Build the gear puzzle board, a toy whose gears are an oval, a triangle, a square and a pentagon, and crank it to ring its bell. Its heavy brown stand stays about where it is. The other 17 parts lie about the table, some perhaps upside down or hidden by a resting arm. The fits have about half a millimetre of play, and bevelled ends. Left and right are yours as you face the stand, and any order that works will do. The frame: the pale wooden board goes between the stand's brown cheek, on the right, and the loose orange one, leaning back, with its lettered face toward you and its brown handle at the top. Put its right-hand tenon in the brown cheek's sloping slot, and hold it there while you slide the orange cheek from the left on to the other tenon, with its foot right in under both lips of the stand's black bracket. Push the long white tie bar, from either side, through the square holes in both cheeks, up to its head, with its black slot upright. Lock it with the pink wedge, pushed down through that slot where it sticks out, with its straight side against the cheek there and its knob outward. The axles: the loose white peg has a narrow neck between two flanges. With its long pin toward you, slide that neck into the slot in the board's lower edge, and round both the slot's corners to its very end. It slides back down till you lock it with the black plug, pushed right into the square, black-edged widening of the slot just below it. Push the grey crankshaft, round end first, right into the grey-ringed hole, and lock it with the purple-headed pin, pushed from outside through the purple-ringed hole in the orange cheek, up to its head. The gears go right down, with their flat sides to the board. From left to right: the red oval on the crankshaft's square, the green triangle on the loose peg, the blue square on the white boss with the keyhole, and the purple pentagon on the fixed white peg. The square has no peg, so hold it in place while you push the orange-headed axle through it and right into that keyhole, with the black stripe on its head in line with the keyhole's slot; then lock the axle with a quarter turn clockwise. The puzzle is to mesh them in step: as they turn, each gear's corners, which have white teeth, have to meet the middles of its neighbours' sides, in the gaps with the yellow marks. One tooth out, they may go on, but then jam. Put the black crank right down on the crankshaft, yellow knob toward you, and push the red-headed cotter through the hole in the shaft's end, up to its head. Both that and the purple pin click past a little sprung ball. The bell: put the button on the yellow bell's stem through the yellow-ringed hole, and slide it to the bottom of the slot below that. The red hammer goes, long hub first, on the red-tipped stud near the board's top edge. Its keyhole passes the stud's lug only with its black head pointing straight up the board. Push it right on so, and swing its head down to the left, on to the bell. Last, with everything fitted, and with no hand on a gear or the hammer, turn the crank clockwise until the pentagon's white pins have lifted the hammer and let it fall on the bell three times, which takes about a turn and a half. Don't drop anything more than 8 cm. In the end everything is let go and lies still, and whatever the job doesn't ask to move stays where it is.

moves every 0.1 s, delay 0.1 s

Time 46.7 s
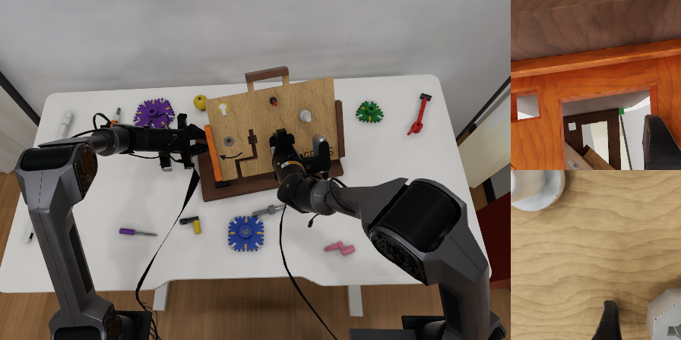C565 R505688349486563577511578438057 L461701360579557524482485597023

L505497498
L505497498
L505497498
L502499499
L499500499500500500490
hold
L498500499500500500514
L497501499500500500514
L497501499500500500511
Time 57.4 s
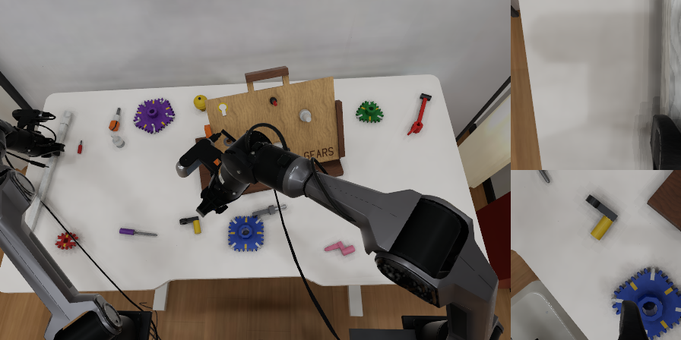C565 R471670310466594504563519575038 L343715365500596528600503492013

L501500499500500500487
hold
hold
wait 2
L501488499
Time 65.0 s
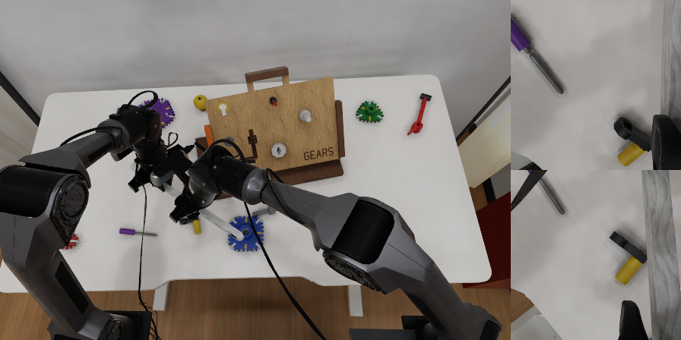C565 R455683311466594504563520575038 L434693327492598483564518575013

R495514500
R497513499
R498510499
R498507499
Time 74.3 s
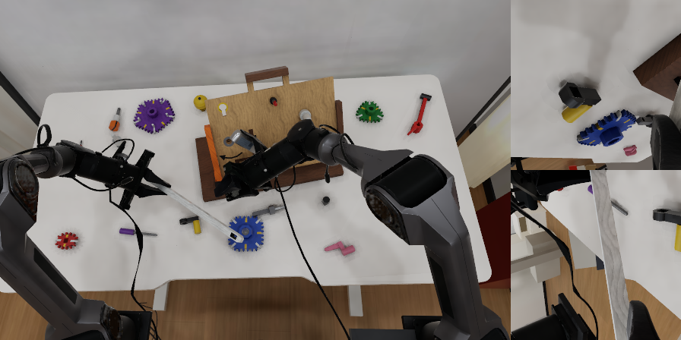C565 R474683317421554472556583500030 L435696326566576498546462580014

R543509502491510489500 L478505501494492505490
R539508500492509490500 L474507502493490506490
R539509499492509490500 L468508504493487508490
R541510498491510490500 L465509506493486509490
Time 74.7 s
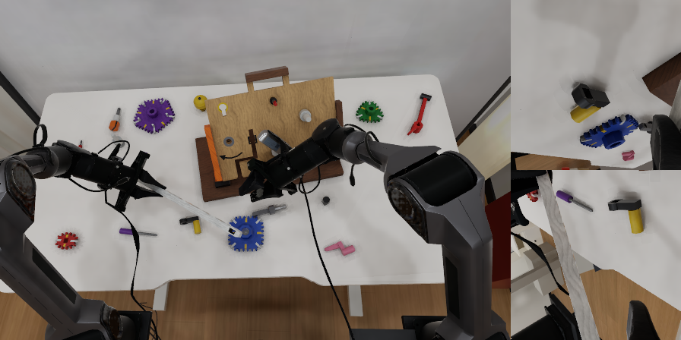C565 R487684317423558474563576485030 L430698325562578497541471587014

R538509498492510490500 L466509506494487509490
R540510495492510490500 L465509506495486510490
R541510493491511490500 L463509505495485510490
R537509493492510491500 L465508506495487510490
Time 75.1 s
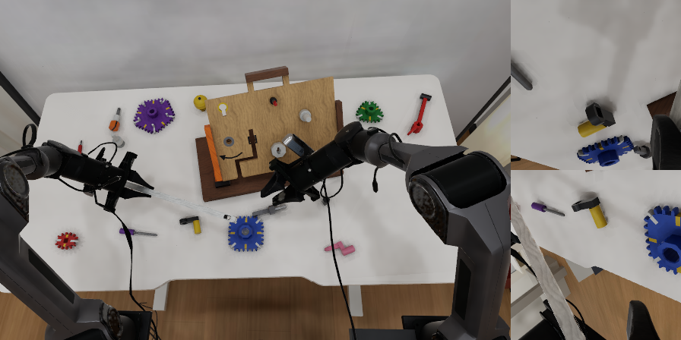C565 R500686315426562476567568470030 L421700326556583499530481593014

R538511492491510490500 L462507506495486510490
R540512490490511490500 L459507505495485511490
R535511491492510491500 L465507504496486509490
R535513491491510491500 L462507504497485510490
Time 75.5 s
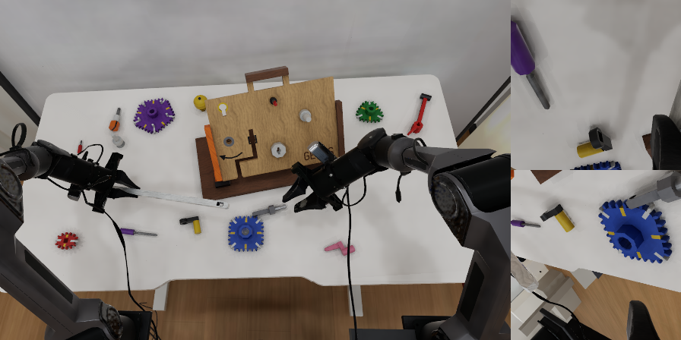C565 R512689312429566477568558454030 L411701326548588500518490598014

R537514491490511490500 L459507504497483510490
R532512492491509491500 L464506504498486509490
R533514491490510491500 L461505504497485510490
R536516490489512490500 L458506503497483511490
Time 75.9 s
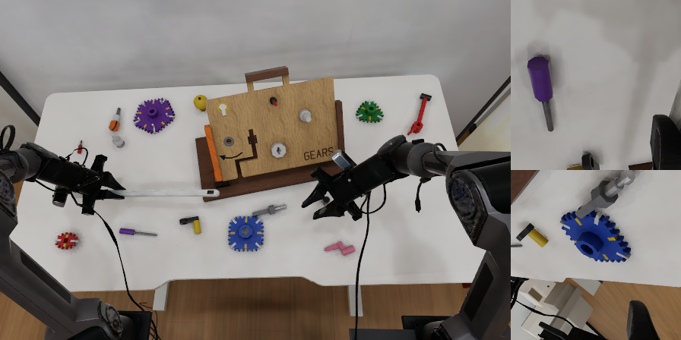C565 R522692309431569478566547441030 L402703326540592502504496600014

R529514492491510492500 L465505504498486509490
R531516491490510492500 L472509504498486509490
R534518490489512491500 L478513506498484510490
R527515491491509492500 L484512506499488508490
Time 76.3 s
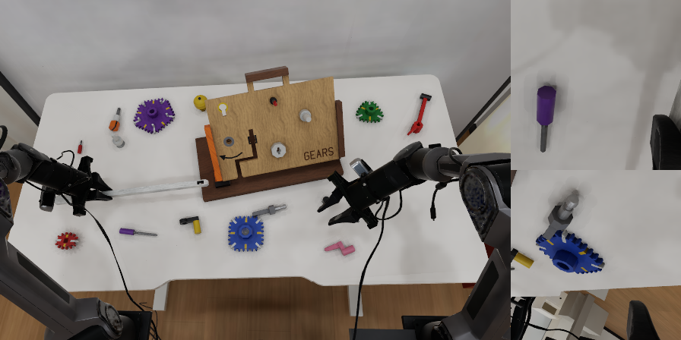C565 R531696307433571479560535428030 L394704326531595504488499599014

R529517488489510492500 L500515507500493505490
R531518485487511492500 L514518506500497502490
R526516487489509493500 L514516505
R524515486489509493500 L507511505
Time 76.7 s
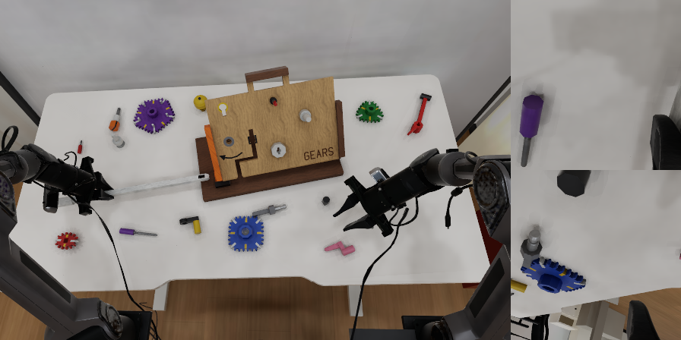C565 R540699304436573479553523418030 L396708327527596504484500599014

R523514485489508494500 L500506504
R523514484489509494500 L497505504
R518512486491506495500 L497505503
R514511487492505496500 L497505503
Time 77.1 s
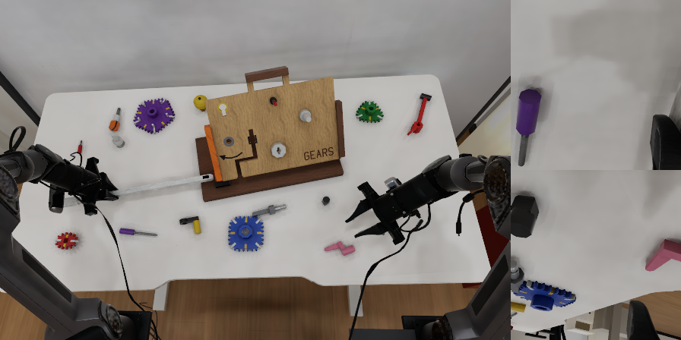C565 R546702301437574478545513412030 L397708327527596504484500599014

R512510487493504496500 L498504502
R512509487493504496500 L498503502
R511509488493504496500
R510508489493504497500
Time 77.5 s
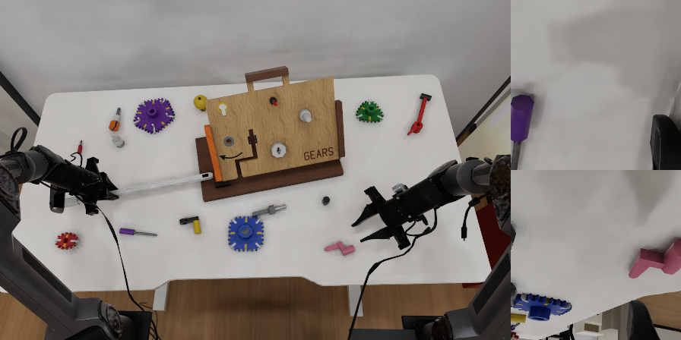C565 R549703299437575477541507409030 L396709328526596506482499598014

R510508489494504497500
R510508488494503497500
R508508489495502497500
R505507491496501498500
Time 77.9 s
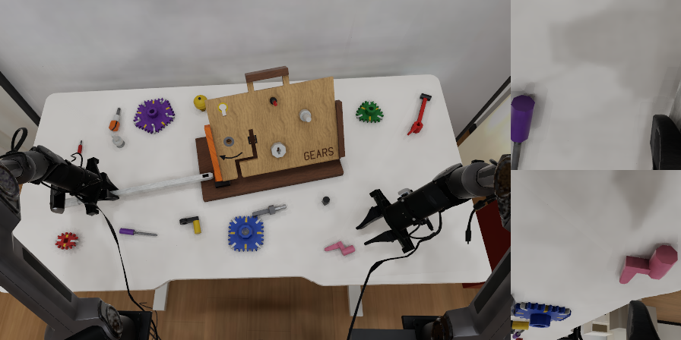C565 R551704297437575477538503407030 L396709328527596506482499598014

R504506493497500498500
R503505493497500498500
R503505493497500499500
R503505494497500499500
R502504495
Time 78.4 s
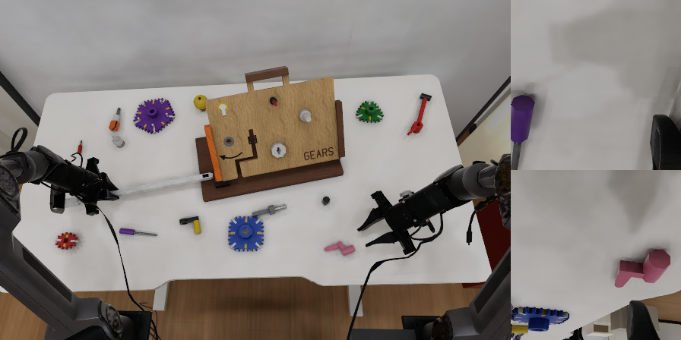C565 R552705296438575476537502407030 L396709328526596506482499598014

R501502497
R500501498
hold
hold
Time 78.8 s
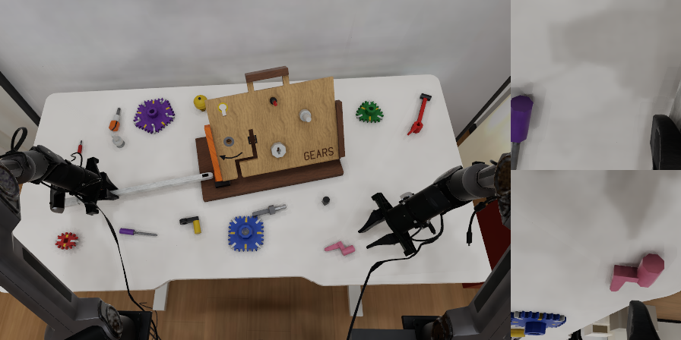C565 R552705296438575476537500407030 L396709328526596506482499598014

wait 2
L503499501
L505499502
L506499502
L507499502
L507499502
L507499502
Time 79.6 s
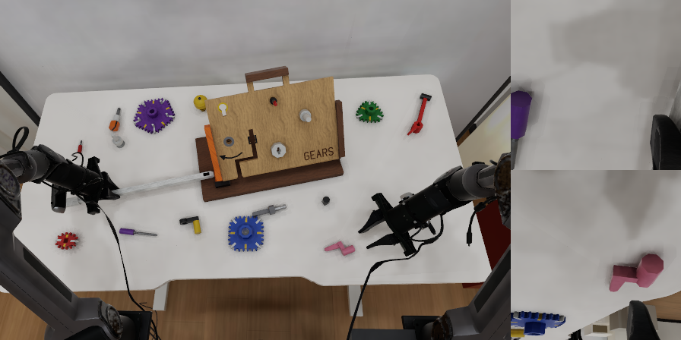C565 R552705296438575475537500407030 L397709329527596506481499598014

L506499501
L506499501
L506500501
L507500501
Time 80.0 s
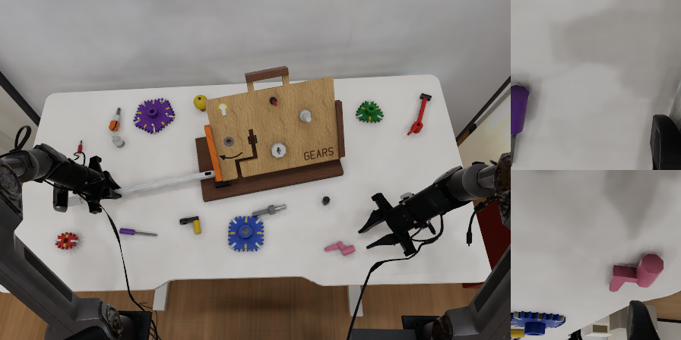C565 R552705296438575475537500407030 L398709329527596506482499598014

L507499500
L507500500
L507500499
L508499499
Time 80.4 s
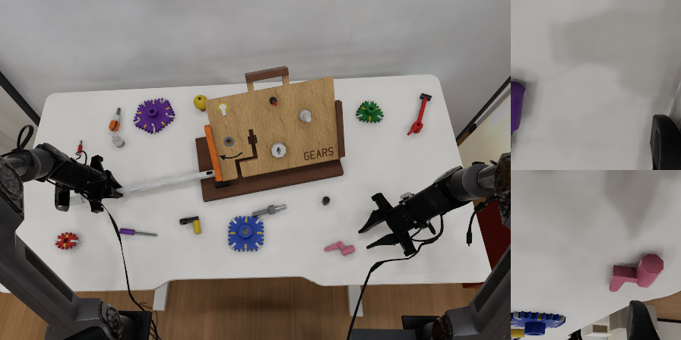C565 R552705296438575475537500407030 L399709330526596506481499598014

L511499500
L513499500
L516499500
L519499500
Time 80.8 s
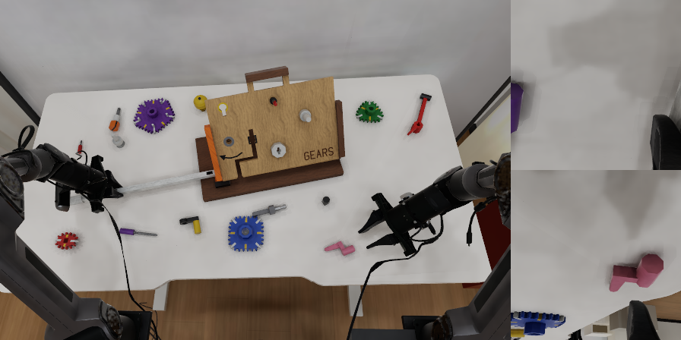C565 R552705296438575475537500407030 L399710330525596507481498598014

L500500500500500500490
hold
L502500500
L502500499
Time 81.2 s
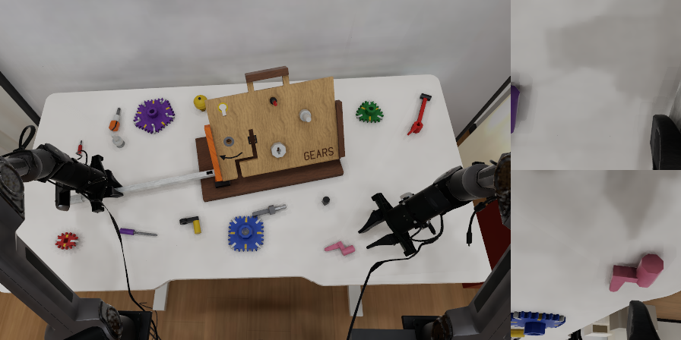C565 R552705296438575475537500407030 L398710330525597507481497598014

L500500498
L499500497
L499499497
L500499498
L501499498
L502500498
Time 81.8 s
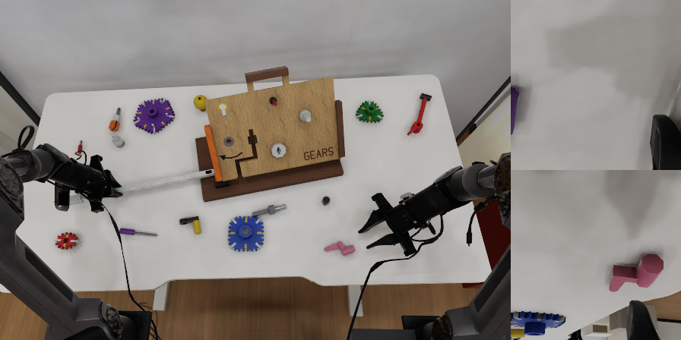C565 R552705296438575475537500407030 L398710330525597507481497598014

L502500498
L502500498
L502500498
hold
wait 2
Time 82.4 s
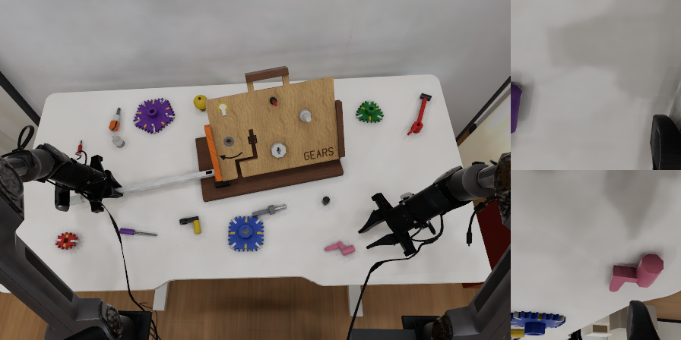C565 R552705296438575475537500407030 L398710330525596507481498598014

L498499498
L496499496
L494499495499501499490
L494499494
L498498497
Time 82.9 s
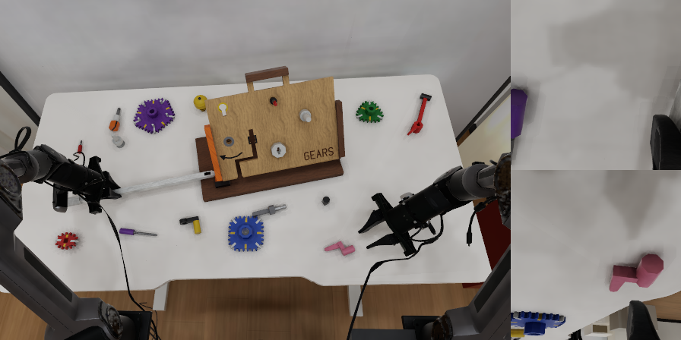C565 R552705296438575475537500407030 L397709329526596506481499598014

L502499500
L503499501
L505499501
L505499501
L504499501
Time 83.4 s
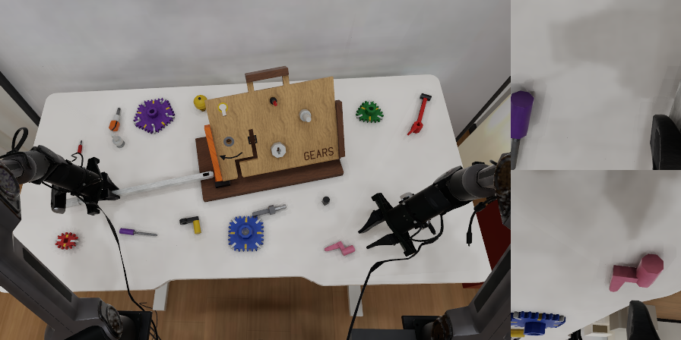C565 R552705296438575475537500407030 L397709328527596506482499598014

L503499501
L503499501
L503499500
L503499501
hold
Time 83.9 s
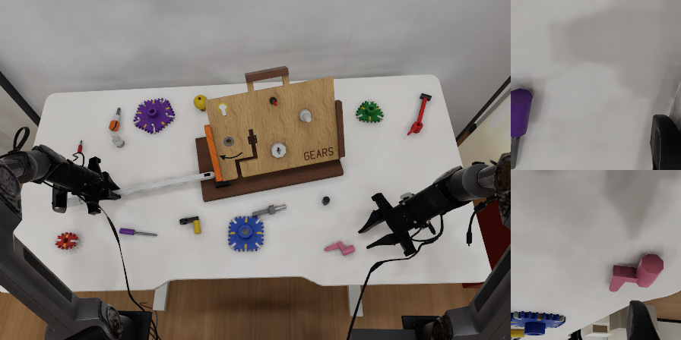C565 R552705296438575475537500407030 L398709328527596506482499598014

hold
hold
hold
hold
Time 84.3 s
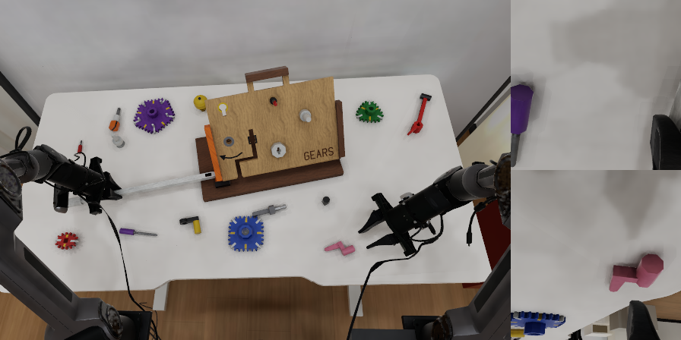C565 R552705296438575475537500407030 L398709328527596505482500598014

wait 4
L496501499
L494502498
L493502498
L496502499
L499502500
L501502501
L502502501
L502502500
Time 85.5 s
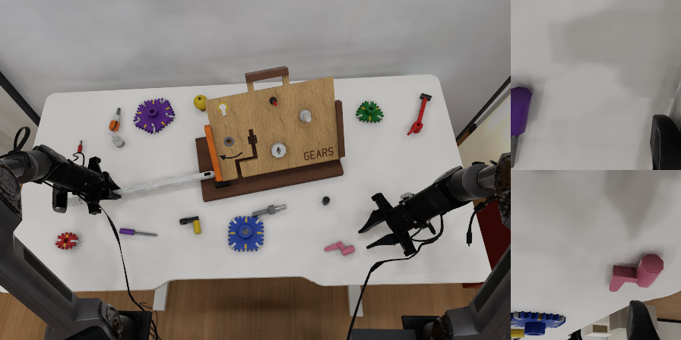C565 R552705296438575475537500407030 L398709329526596506482499598014

L501502500
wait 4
L500502499
L499503498
L501502499
L502502500
L504502499
L505502500
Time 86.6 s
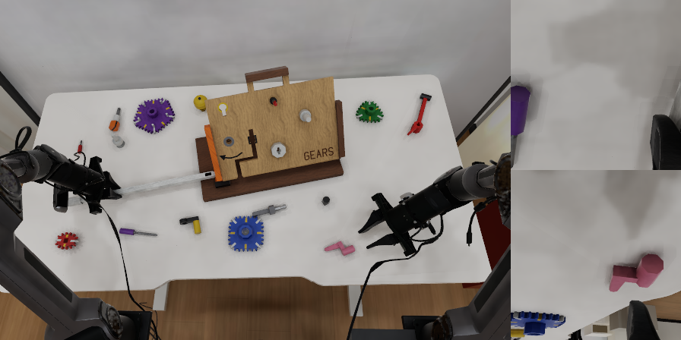C565 R552705296438575475537500407030 L398709329526596506482499598014

L505502499
L505501500
L505501500
L505501500
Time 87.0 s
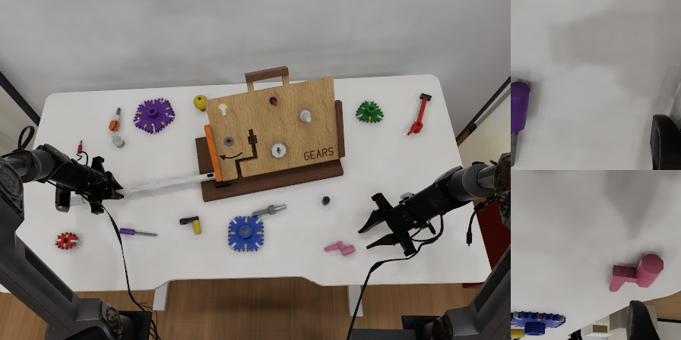C565 R552705296438575475537500407030 L399709329526596506483499599014

L505501500
L505501500
L507501500
L509501501
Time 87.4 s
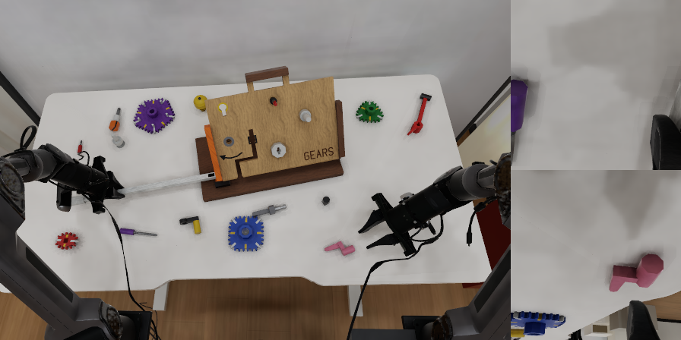C565 R552705296438575475537500407030 L400710329526596506483499599014

L512500501
L513500501
L511500500
L509499501
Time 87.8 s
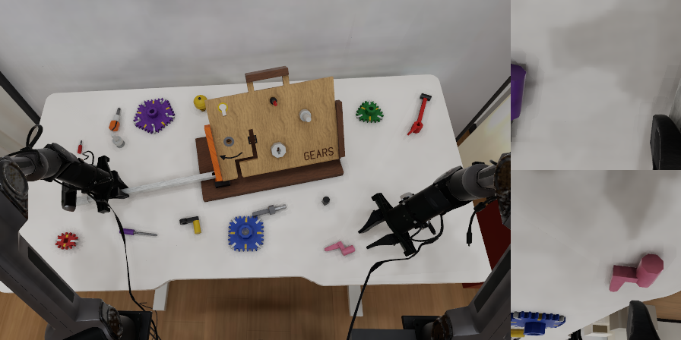C565 R552705296438575475537500407030 L403710329526596505482500598014

L509498501
L509498501
L510498502
L510498502
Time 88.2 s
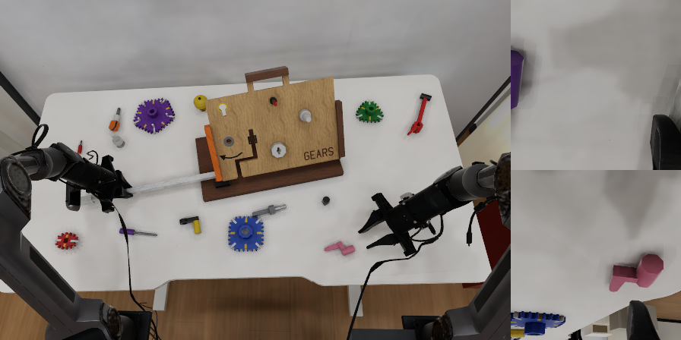C565 R552705296438575475537500407030 L405710330526596505482500598014

L510498502
L509498501
L510498502
L509498502
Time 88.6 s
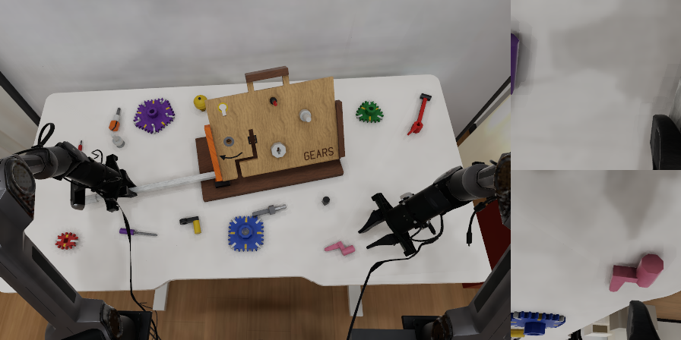C565 R552705296438575475537500407030 L408710330526596505482500598014

L510498502
L510498501
L509498501
L509498501
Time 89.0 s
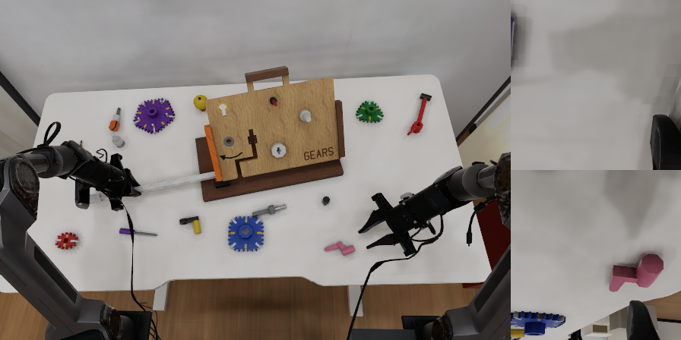C565 R552705296438575475537500407030 L411710331526596505482500598014

L510498502
L509498502
L510498502
L510498501
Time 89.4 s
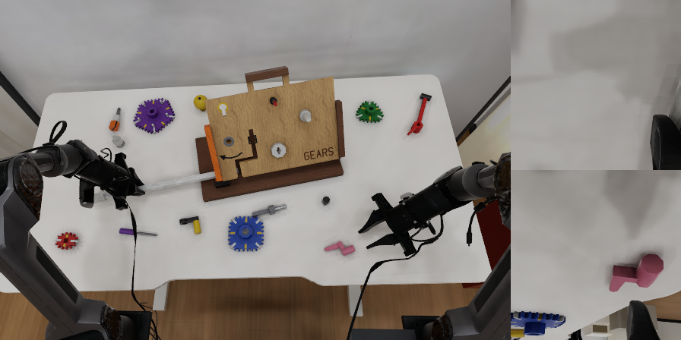C565 R552705296438575475537500407030 L413710331526596505482499598014

L509498501
L509498501
L510497502
L510497502
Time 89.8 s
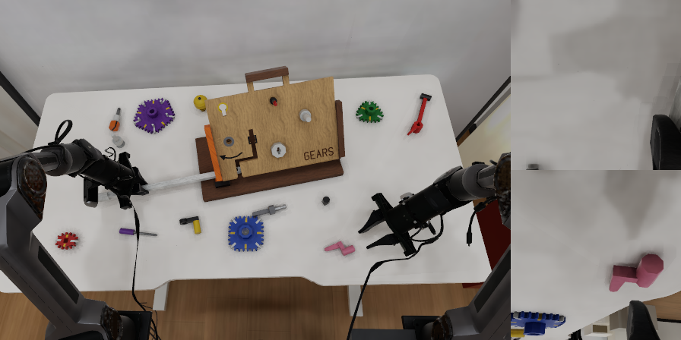C565 R552705296438575475537500407030 L416710332526596505482499598014

L510498501
L509498501
L509498501
L509498501500500499490
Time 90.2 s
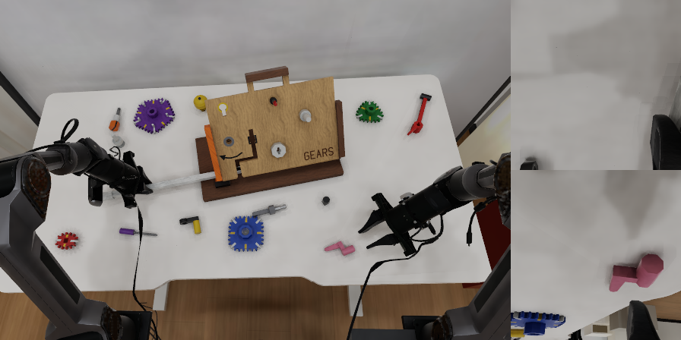C565 R552705296438575475537500407030 L418710332526596505482499598014

L510498501
L509498501
L510498501
L511498501
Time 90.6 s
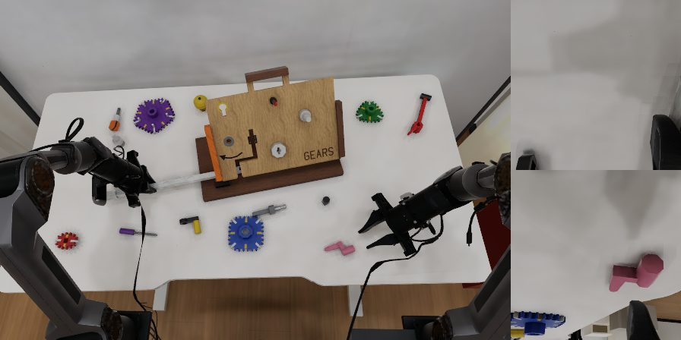C565 R552705296438575475537500407030 L421710333526596505482499598014

L510498502
L507498501
L504498500
L503498500
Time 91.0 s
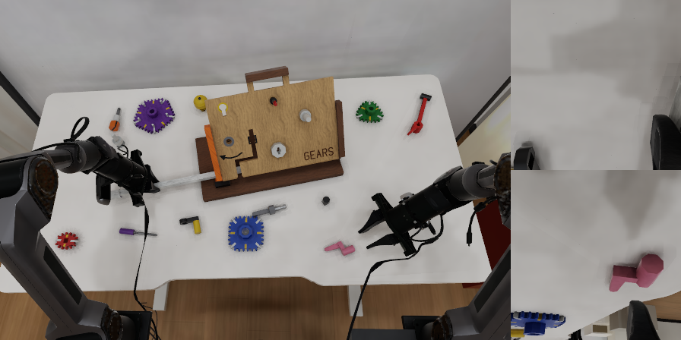C565 R552705296438575475537500407030 L423710333526596505482500598014

L503498500
L503498500
L502498500
L502498500
L502499500
L501499500
L501499500
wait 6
L504499501
L507500501
L509500502
L508500502
L506500502
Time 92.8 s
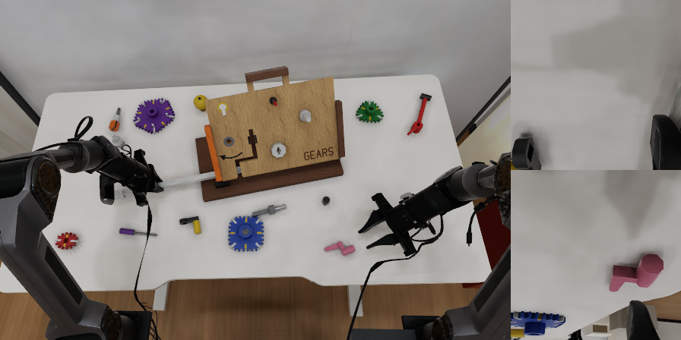C565 R552705296438575475537500407030 L426710333527596505481500598014

L506501502
L507501503
L506501503
L506501503
